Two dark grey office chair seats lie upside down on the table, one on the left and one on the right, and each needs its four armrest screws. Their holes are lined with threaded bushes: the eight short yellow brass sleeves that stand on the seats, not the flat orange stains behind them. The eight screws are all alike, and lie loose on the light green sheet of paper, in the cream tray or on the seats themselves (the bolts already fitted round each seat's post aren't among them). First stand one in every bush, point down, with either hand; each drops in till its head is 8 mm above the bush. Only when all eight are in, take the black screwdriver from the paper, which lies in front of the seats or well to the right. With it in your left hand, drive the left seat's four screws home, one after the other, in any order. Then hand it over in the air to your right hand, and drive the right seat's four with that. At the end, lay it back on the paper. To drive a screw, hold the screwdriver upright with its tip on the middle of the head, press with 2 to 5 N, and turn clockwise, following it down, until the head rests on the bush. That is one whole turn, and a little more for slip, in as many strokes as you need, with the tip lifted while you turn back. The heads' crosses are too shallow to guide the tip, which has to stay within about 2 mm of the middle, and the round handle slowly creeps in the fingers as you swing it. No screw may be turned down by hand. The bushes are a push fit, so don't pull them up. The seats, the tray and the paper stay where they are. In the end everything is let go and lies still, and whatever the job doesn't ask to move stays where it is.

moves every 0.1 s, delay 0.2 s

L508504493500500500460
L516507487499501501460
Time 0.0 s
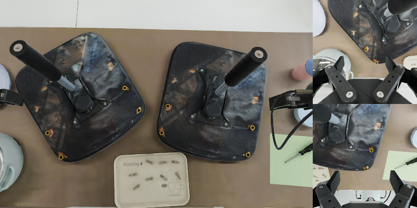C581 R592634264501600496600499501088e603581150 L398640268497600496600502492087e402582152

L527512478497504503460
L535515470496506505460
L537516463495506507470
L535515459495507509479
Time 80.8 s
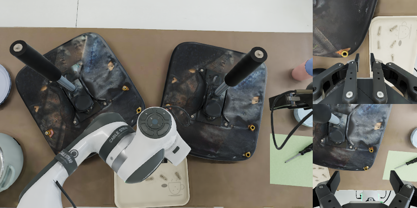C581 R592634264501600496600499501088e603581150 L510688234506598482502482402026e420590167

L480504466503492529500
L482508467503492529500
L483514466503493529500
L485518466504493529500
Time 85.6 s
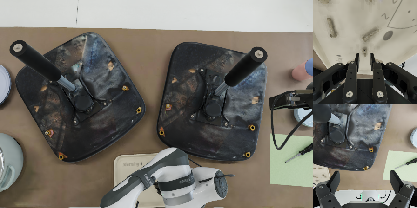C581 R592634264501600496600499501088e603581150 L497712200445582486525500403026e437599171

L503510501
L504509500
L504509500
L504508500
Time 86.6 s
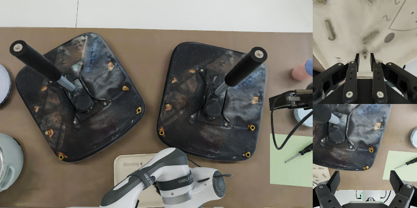C581 R592634264501600496600499501088e603581150 L497714200445582486524500403026e438599172

L505500502
L504501501
L503501501
hold
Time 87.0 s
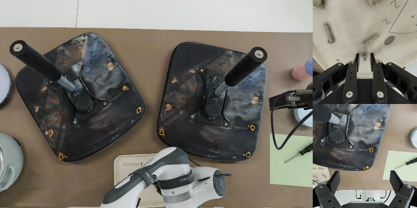C581 R592634264501600496600499501088e603581150 L497715200445582486524500403026e438600172

L502500500500500500474
L501500500500500500474
L501500500500500500474
L500500497499500500490
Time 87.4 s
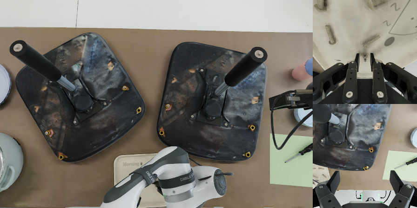C581 R592634264501600496600499501088e603581150 L498715201445582486524500403018e439600173

L499500497499500500492
L499500497499500500492
L498489497499500500492
L497477498
L488457500499500499492
L478438502498500497492
L462429505496502491492
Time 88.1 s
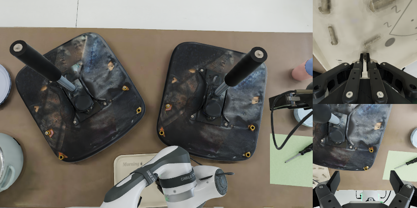C581 R592634264501600496600499501088e603581150 L499714201445582486524500403009e438600172

L463441504496502491492
L450445504495504487492
L444458500494505484492
L442466500494506480492
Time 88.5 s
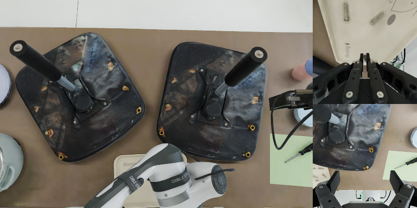C581 R592634264501600496600499501088e603581150 L495699205450585484523496403009e431594166

L448475499496505483492
L446479500497505482492
L446481499497506479492
L457487497498505483492
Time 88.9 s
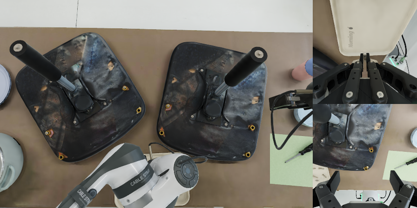C581 R592634264501600496600499501088e603581150 L483690208463591480516485403009e420585154

L454487499498505481492
L453487499498506479492
L450488501498507475492
L446488502498507473492
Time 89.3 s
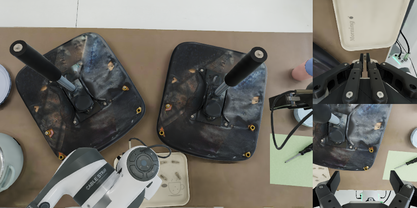C581 R592634264501600496600499501088e603581150 L473687210478595476507477403009e413582142

L445488502499507473492
L448489501500507472492
L451491500501507472492
L454493500501507471492
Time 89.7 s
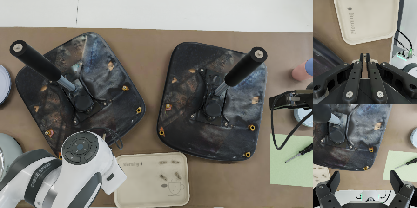C581 R592634264501600496600499501088e603581150 L459684214499596471493471405009e407581134

L455494500502507471492
L457494500502507471492
L458494499503507471492
L459493498503507470492
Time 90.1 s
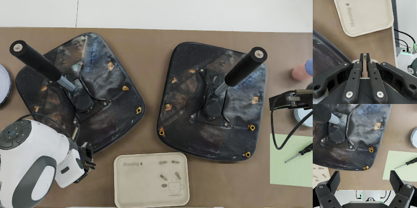C581 R592634264501600496600499501088e603581150 L445684218521592468479472406009e402580130

L460494499503506470492
L461495500503506470492
L461498504503506469492
L461500507503506469492
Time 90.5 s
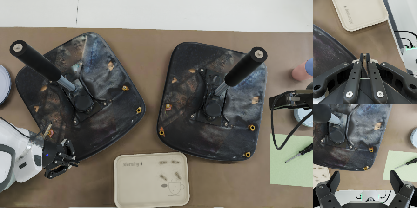C581 R592634264501600496600499501088e603581150 L431683220542585467466481408009e398580132

L464500510503505472492
L468500513503504476492
L480498512503503482492
L486499511503502486492
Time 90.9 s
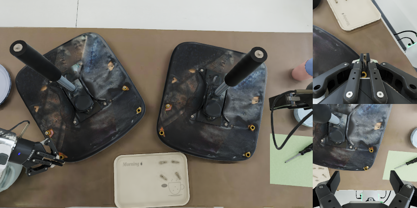C581 R592634264501600496600499501088e603581150 L418685221560572465457492410009e396581140

L490498509503501489492
L493496506503500491492
L496496504503499492492
L499497503503499492492
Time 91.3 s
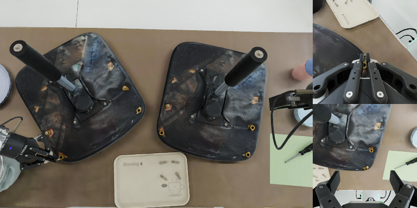C581 R592634264501600496600499501088e603581150 L412688223565566463454495411009e395582149

L501498502503499493492
L502500501503499493492
L502497502504499493492
L502497502504498494492
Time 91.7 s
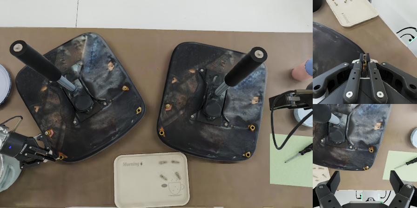C581 R592634264501600496600499501088e603581150 L411690224566565462453496412009e395583152

L502498503504498494492
L501498503504498494492
L501499503504498494492
L501498503504498495492
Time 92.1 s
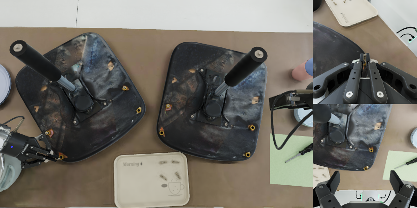C581 R592634264501600496600499501088e603581150 L411692223566565461453495412009e395583153

L502498504505498495492
L502496504505497495492
L502496504505497495492
L502496504505497495492
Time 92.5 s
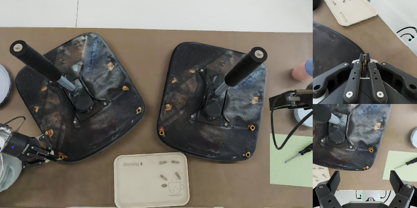C581 R592634264501600496600499501088e603581150 L411693223566564461452495412009e395583154

L502496503505498495492
L501496501504498496492
L501497499502499497492
L502498498
L502498497
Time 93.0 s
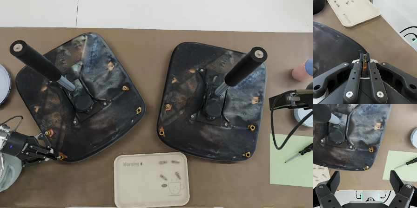C581 R592634264501600496600499501088e603581150 L411692225569563464454500411009e395583154

L502498497
L502498498
L502497498
L501497499
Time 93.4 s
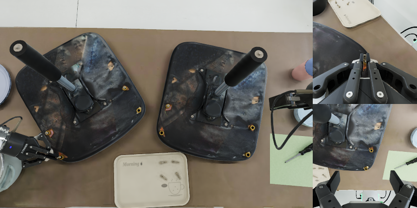C581 R592634264501600496600499501088e603581150 L411692225570562465454501411009e395583154

L501497499
L501497499
L501497499
L501498498
L501498498
L501499498
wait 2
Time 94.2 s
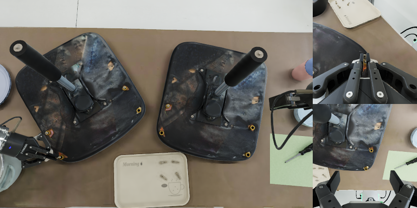C581 R592634264501600496600499501088e603581150 L411692225570563465454501411009e395583153

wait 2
L501500500
L501501501
hold
L501502501
L500502501
L500502501
L500502501
L500503501
L500503502
L500503502
L500503502
L500504502
L500504502
L500504502
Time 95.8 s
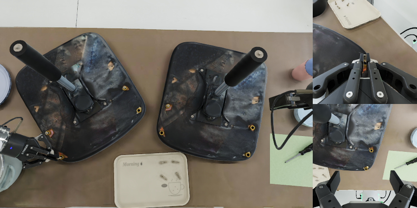C581 R592634264501600496600499501088e603581150 L412692224570562464454501411009e395583153

L499505502
L499505502
L500505502
L500505502
L500505501
L500505501
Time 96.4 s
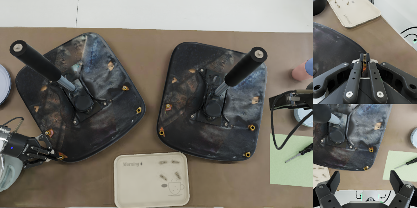C581 R592634264501600496600499501088e603581150 L412693224569563465454500411009e395583154

L500505501
L500506501
L501505501
L501503501
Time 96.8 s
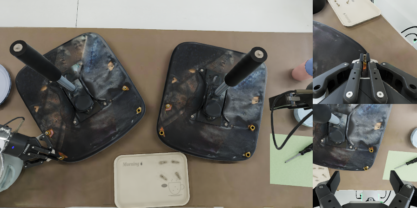C581 R592634264501600496600499501088e603581150 L412694224569563464454500411009e395583155

L501501501
hold
hold
hold
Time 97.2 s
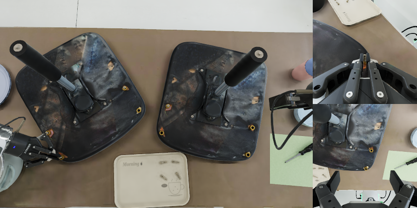C581 R592634264501600496600499501088e603581150 L412695224569563464455499411009e395583155

hold
hold
hold
R492505494500499500460 L500500501500499499518
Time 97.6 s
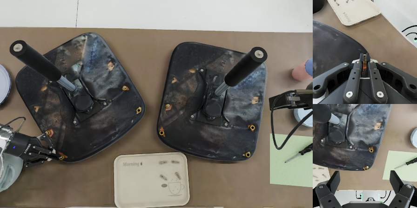C581 R592634264501600496600499501088e603581150 L412695224569563464454500411009e395583155

R483509487499498499460 L500500501500499500518
R473515479498495497460 L500500500500499500518
R466520472497493495460 L499501499500500500508
R464521467497491493469 L498501499
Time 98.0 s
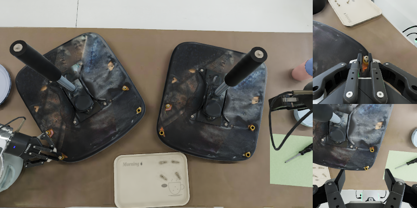C581 R590635263501600495600499502065e602581149 L412695225570562465454501411022e395583156

R476516473498493494480 L498501499
R479515473498492493494 L498493499
R480516473497491492500 L497486499
R476519471496489491500 L497479499
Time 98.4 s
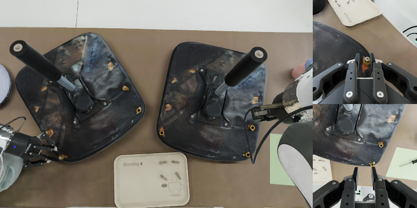C581 R578641256505599490599496511027e600581147 L412695225570562465454501411026e395583156

R482515476497491492500 L497478499
R482516474495490492500 L494466499500499504500
R481516472494489492500 L492456499500497508500
R477519470493487491500 L489447497499496511500
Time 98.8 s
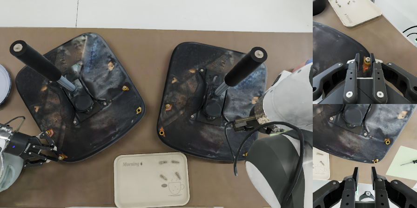C581 R570646251512598487597491521026e599581146 L412694225570562465454502411026e395583154

R484515477495489492500 L489455494499498510500
R482517479494489492500 L489459492499497512500
R481519479492488492500 L489466492499497515500
R477522477491486492500 L488468492499495518500
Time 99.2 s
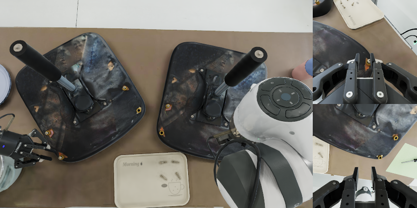C581 R562651243519597483594487532026e597581146 L411683227568567469458500409026e395582147

R472526476490485491500 L487469494500494519500
R471527476489485491500 L486470496501493520500
R471527476489485491500 L485472496501493520500
R481519484492488493500 L487479495501494516500
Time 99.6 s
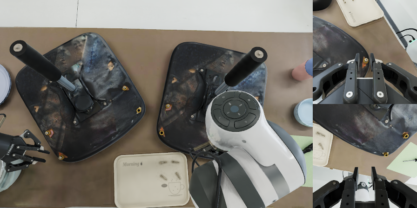C581 R554657235527594478589485544026e595582148 L409676227560575472463495407026e395581139

R481518486492489494500 L487480496501494516500
R480517485491488494500 L486482496502493517500
R475519482489487494500 L485481496502492519500
R480515488491489494500 L487483495502493515500
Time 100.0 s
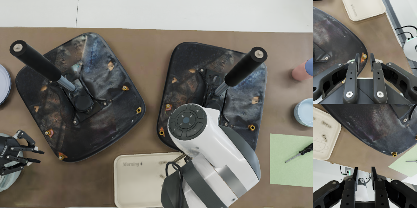C581 R546664228535590474582484555026e591583152 L407671227552582475468492405026e396581132

R477517488491489494500 L487481495503493516500
R476519488490489494500 L485482495503492517500
R472522485489488494500 L484481495503491518500
R478517490492491495500 L486484494503493515500
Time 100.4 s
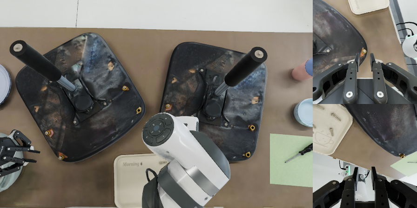C581 R539670222541586470576486564026e588585157 L405667228543588480475490404026e397581127

R477519490491491495500 L486484494504492515500
R476520489491491495500 L484484494504491516500
R472523485490490495500 L483483494505490518500
R478518490492491496500 L486486493504492515500
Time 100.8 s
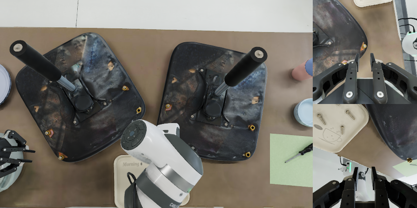C581 R532676216547582466569490571026e583589163 L403664229533593484482490402026e398581122

R477521490492492496500 L486485493505491515500
R477523490492492496500 L485485493505491516500
R474527487491492496500 L483484493506489518500
R479521491493493496500 L485486493505491515500
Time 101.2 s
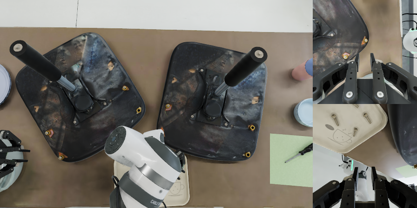C581 R525683211551577463564494577026e577593168 L401660229524596489489491401026e399582119

R479525492494494496500 L486487492505492513500
R479528492495495497500 L485488492505493513500
R478530491496496497500 L484488493505492513500
R481526493497497497500 L486489493505493511500
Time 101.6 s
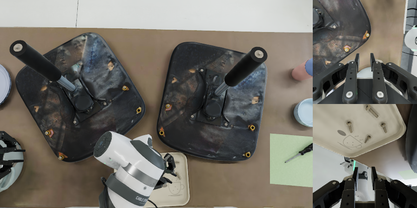C581 R518691206555574461559499581026e572598173 L400657230514599493496494400026e401583115

R483526496499498498500 L486489493505494510500
R485524498 L486490493504494509500
R487523500 L486490493504495509500
R489520501 L487491493503495509500
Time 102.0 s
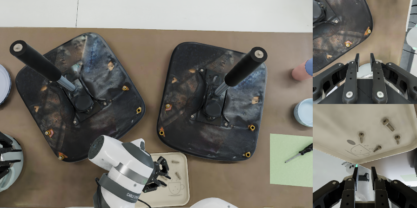C581 R514699202558571459557501582026e568603176 L398655230509600496500496400026e402583113

R491515502 L488492493503496508500
R492513503 L489492493503496507500
R493512504 L488491493503496506500
R493513504 L488491493503496506500
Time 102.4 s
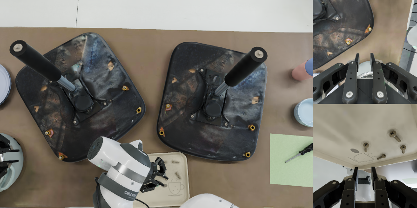C581 R512703201558570459557502582026e566606177 L397654230506600497502497400026e402583112

R493514504 L488491493503496506500
R494513504 L488491494502497506500
R495513504 L489491494502497506500
R495512504 L489492494502497506500
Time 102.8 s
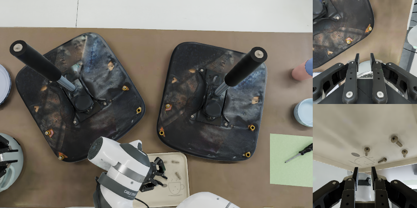C581 R512706201558571459557502582026e565607178 L397654230506600498503498400026e402583112

R495510504 L489492494502497506500
R496508504 L489492494502497506500
R496506504 L490492494502497506500
R496505504 L492492494502497505500
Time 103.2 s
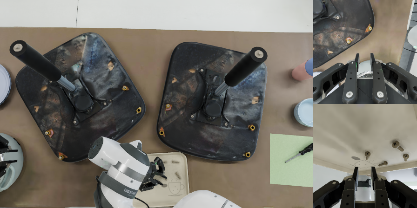C581 R511708201558571459557502582026e565607178 L396654230506600498503498400026e403584111

R496505504 L496494495502498503500
R496505504 L498498495
R496505503 L499502496
R496504502 L500503498
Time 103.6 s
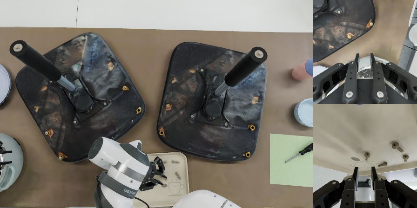C581 R511708201558571459557501582026e565608179 L394651229501600501505500400026e403584109

R497502502 L500503500
R499501501 L500502501
R500499501 L500500502
L500500502
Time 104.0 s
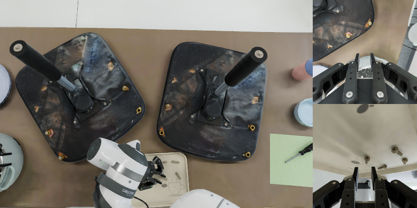C581 R510709202558571460556500583026e564609179 L394652228501600500506500400026e403585108

R501498500 L500500502
R502498500 L500500502
R502499499 L500500502
R502499499 L500500502
R502499499 L500500502
R502499499 L500500502
R502499499 L500500502
R502499499 L500500502
R502499499
R502499499
R502499499
R502499499
hold
R501502500
R501506500
R501508501
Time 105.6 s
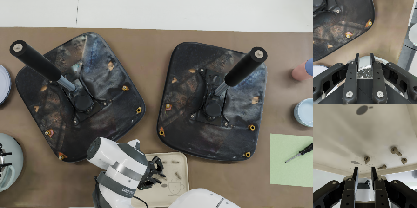C581 R510709202558571460556500583026e564609179 L394652228501600501506500400026e403585108

R502511501
R501513502
R501514502
R500515503 L501498501
R499514503
R498514503
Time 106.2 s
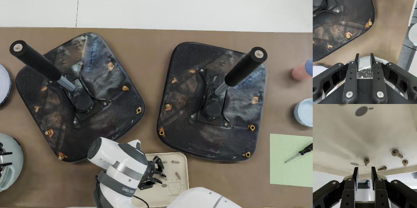C581 R511711202559570460556500583026e563610180 L394652228501600500506500400026e403585108

R498513503
R498512503
R498511503
R498509503
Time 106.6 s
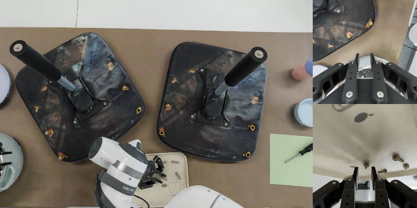C581 R511713202559570460556500583026e563610180 L394652229501600501506501400026e403585108

R498509503
R498508503
R499507502
R500505501
